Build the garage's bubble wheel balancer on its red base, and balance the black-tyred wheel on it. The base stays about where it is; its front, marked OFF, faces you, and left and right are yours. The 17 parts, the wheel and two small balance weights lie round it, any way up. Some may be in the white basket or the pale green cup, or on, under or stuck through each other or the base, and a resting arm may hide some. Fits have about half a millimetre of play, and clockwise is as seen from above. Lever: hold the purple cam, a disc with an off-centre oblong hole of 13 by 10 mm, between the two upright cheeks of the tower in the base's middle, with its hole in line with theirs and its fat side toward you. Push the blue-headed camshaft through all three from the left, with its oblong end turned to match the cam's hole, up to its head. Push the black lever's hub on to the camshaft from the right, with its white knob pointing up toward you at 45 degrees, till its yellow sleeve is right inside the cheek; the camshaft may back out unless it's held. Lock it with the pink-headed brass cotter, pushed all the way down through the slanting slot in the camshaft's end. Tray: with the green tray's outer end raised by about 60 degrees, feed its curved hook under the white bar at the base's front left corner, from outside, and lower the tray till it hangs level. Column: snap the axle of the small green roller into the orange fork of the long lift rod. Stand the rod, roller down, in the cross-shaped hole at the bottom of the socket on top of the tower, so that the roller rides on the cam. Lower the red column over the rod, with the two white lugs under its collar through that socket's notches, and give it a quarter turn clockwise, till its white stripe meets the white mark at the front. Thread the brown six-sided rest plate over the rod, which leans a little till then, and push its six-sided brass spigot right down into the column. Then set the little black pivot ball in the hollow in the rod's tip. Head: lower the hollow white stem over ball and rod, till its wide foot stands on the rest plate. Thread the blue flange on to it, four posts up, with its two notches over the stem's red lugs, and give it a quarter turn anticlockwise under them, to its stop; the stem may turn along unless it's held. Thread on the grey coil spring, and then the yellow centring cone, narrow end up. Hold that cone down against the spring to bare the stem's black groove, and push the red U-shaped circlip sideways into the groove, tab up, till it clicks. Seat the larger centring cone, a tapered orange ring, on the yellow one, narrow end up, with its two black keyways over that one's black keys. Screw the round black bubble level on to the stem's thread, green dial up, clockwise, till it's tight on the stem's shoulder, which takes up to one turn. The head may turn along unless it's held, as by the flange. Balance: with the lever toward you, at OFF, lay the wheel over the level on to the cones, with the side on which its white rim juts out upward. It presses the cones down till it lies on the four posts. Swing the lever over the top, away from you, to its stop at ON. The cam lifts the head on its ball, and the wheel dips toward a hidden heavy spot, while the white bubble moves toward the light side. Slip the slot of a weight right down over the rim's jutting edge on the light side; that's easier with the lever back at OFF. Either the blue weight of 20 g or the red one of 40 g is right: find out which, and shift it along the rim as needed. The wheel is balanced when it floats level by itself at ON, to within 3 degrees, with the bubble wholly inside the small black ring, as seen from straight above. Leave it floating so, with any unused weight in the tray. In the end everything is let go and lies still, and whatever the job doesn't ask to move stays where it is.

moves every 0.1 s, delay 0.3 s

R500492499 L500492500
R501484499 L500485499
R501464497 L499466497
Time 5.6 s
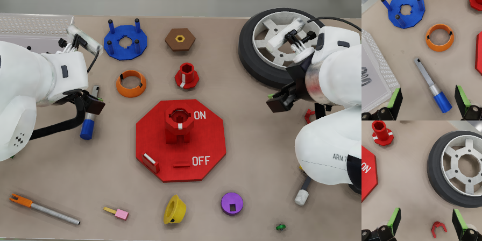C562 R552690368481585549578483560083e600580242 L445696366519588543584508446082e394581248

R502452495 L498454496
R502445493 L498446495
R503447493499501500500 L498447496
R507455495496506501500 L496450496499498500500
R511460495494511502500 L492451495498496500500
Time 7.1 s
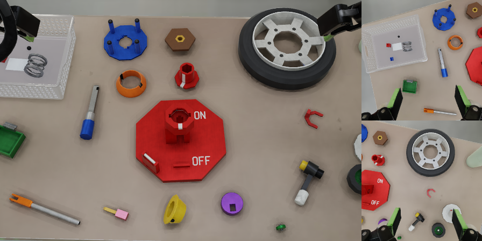C562 R567636361494593536598500517083e601584221 L424637360506593536599500484082e389586221

hold
hold
hold
hold
hold
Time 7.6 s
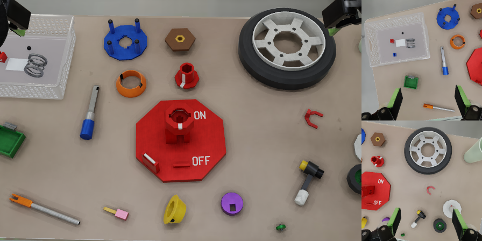C562 R567636360495593536599500515083e600584221 L423636360505593536599500486082e390586221

L506504497499499500481
L512508494499499500481
L528519486497498500483
L539526481496498499493
L545530479495498500500
L544530480495497499500
L545531481495497499500
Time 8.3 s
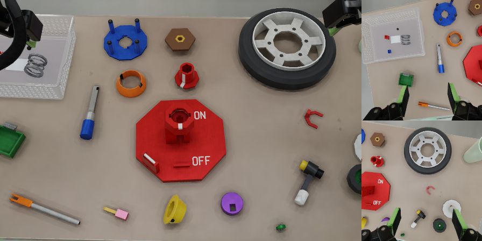C562 R568636360495593536599500515083e600584221 L433643354504595532599500488063e391586221

L546531480496497499500
L545530479495497500500
L545530479495497500500
L546530480495497499500
L547530480495497499500
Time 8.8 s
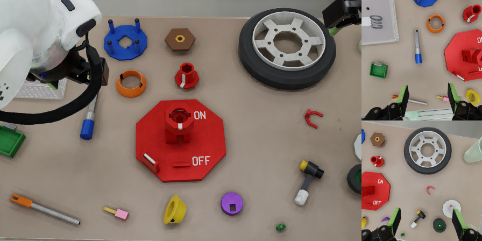C562 R568636360495593536599500515083e600584221 L459661341503597522600499494063e395584227

L546530480495497500500
L545529480495497500500
L546530480495497499500
L546530480495497499500
L546530480495497500500
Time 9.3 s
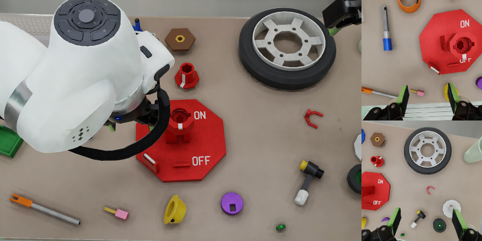C562 R568636360495593536599500515083e600584221 L483677330502599514600498499063e402582239

L546530480495497500500
L546529481495497500500
L545530481495497500500
L544529482496497500500
L543528482496497500500
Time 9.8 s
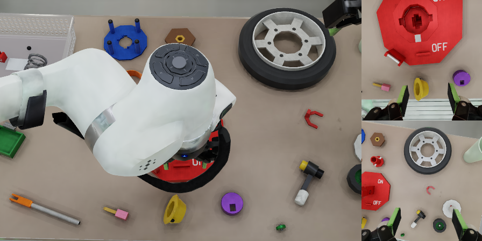C562 R568636360495593536599500515083e600584221 L506694318502600504600498504063e411583258

L530519488497498500500
L520511493
L507503499
L503501498
hold
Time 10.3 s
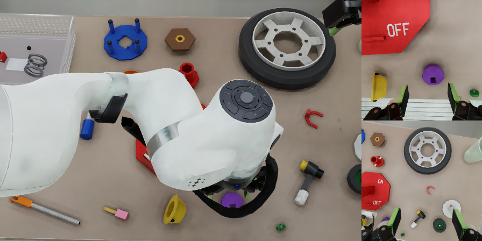C562 R568636360495593536599500515083e600584221 L522704311502600498600498507063e419588273

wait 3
L500505500
L500509500500499500500
L501519500502498500500
L502525501503499500500
L502524500
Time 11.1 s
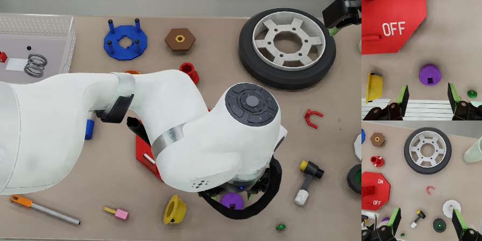C562 R568636360495593536599500515083e600584221 L523707311502600499600498508063e421589276

L501518501
L500510502
L501506500
L500503500501499500460
L500501501500499500460
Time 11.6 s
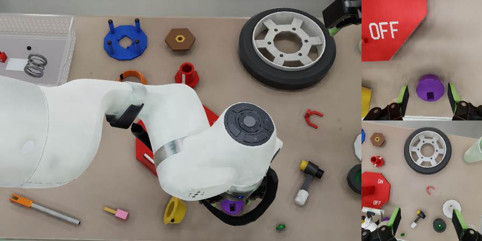C562 R568636360495593536599500515083e600584221 L523716311502600501600498508063e423591279

L500501500500500500460
L500500499500500500460
L500501499500500500460
L500501499500500500460
L500501500500500500460
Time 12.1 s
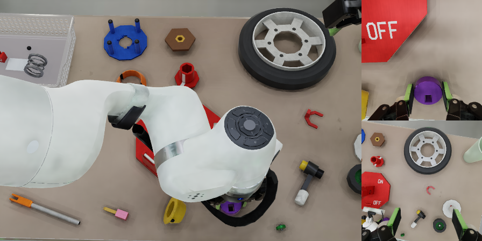C562 R568636360495593536599500515083e600584221 L523717311502600502600498509046e424592280

L500501500
L500495500
L500490500
L502480504502504501490
L504472509503508501490
L507473519507514502490
L507478528510520503490
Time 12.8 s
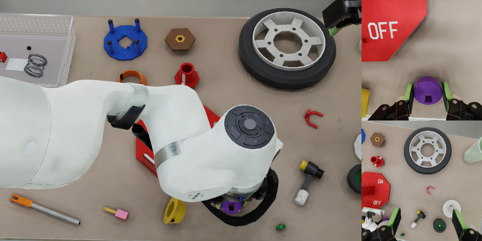C562 R568636360495593536599500515083e600584221 L524712313502600504600498505046e423591279

L504479532512522504490
L501477532512523504490
L495475531513523503490
L492474530513523503490
L488475529512523503490
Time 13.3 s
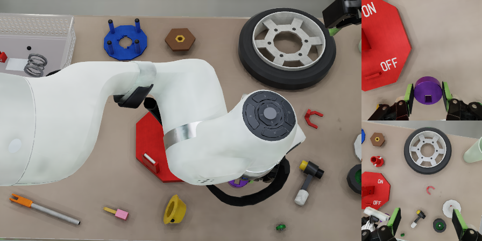C562 R568636360495593536599500515083e600584221 L526700327502597523594506467046e421589275

L487475528512523503490
L485475527512523503490
L484474526513523503490
R495501500499499502460 L482474525513523503490
R490503500497497504460 L481475524512523502490
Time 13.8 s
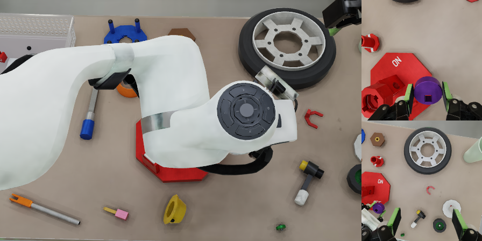C562 R568636360495593536599500515083e600584222 L521687342511590542570523433046e415585267

R471510500493490509460 L478475522512524503490
R457514502490485513460 L477475520512523503490
R446517502489483516466 L474476516512523503490
R446517501488483516475 L473477514512523503490
R444517500488482517483 L470480510511523502490
